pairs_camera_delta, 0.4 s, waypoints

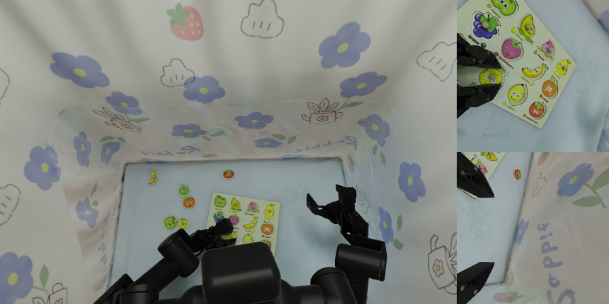R 343 134 1118, -24 -46 85, 95 -27 12, 108. L 10 344 1231, 54 15 82, 43 79 -43, 30. Camera 1291, -2 -41 -91

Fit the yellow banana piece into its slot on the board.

L: position x=-7 y=-14 z=-18 rotation rx=+0.4 ry=-0.6 rz=-1.6 grip=+14
